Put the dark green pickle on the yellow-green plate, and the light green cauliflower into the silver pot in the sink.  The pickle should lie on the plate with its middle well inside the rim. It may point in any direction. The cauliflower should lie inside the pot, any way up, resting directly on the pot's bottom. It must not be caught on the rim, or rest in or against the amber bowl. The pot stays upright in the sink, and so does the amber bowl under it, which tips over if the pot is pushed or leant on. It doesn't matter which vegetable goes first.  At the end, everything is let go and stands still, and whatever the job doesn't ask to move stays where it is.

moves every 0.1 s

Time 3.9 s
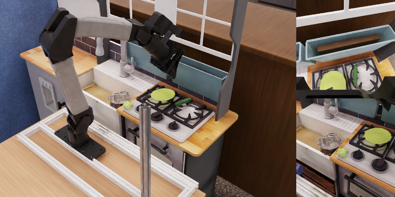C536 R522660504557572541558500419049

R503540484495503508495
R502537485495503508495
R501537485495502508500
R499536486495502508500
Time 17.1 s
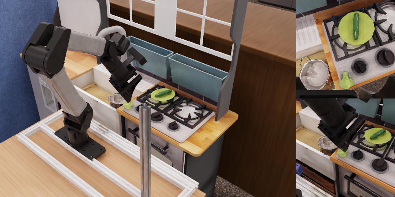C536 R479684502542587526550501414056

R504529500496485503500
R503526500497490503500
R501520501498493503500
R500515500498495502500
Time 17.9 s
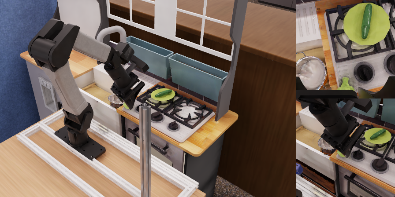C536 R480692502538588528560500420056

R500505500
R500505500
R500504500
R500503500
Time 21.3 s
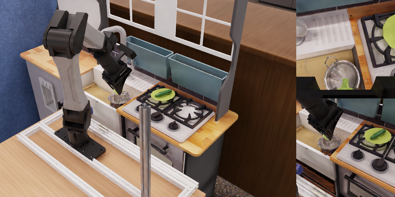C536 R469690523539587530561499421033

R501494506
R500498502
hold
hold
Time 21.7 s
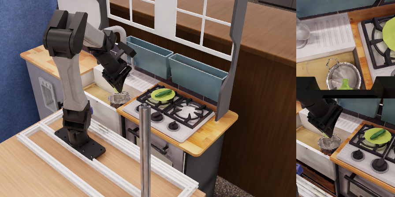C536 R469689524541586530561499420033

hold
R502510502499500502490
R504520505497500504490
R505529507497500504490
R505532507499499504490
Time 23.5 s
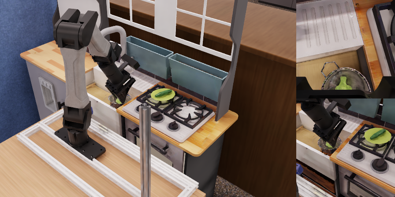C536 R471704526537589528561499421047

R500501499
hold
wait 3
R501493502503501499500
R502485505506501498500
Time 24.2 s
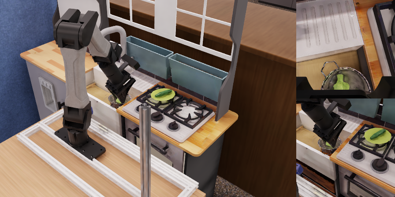C536 R471704526536589528561500421046

R503469510511501497500
R504454515516500495500
R502441511514500496506
R499440500509501497506
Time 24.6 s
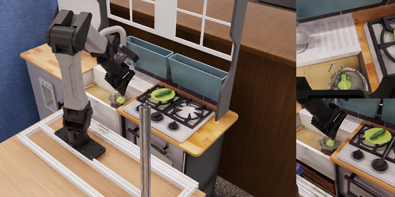C536 R471694526539585535561505421049

R497442496505501498527
R499437505508501497523
R501448512510500497511
R502463514510501497500
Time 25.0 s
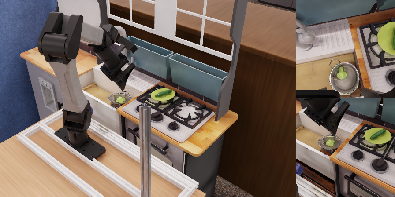C536 R470682523539585535561505421075

R502477511507501498500
R501481509505501498500
R501481509505500498500
R501481510505500498500
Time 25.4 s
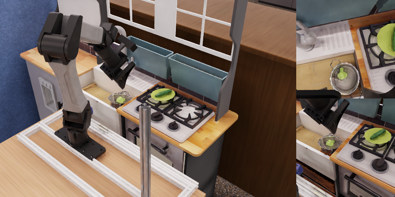C536 R470680524539585537561506421074

R502483509505501498500
R501487507504501498500
R500494503
hold
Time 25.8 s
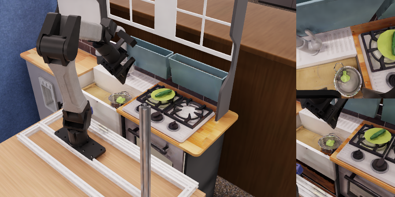C536 R470677526540582540561508421074

hold
hold
hold
hold
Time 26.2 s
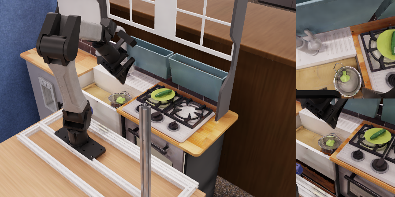C536 R470677526541582540561508421074

hold
hold
hold
hold
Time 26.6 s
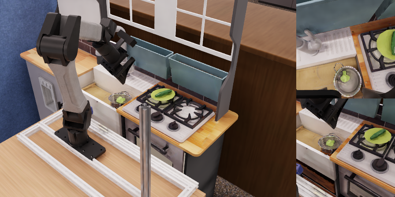C536 R470677526541582540561508421074

hold
hold
hold
hold
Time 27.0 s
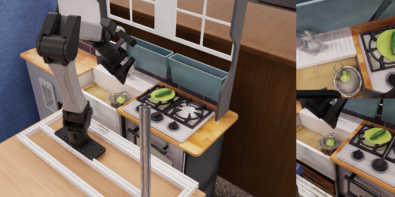C536 R470677526541582540561508421074

hold
hold
hold
hold
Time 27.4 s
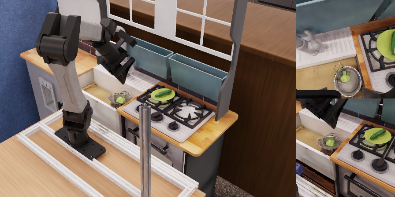C536 R470677526541582540561508421074

done
